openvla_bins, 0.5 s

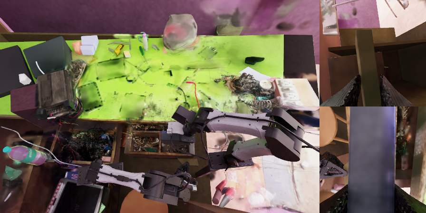R 110 148 827, -21 44 87, 6 -88 46, 49. L 151 334 947, 53 -57 63, -15 67 73, 28. Camera 839, -2 -46 -89

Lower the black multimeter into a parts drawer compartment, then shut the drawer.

126 132 137 128 128 129 21 128 128 128 128 128 128 0
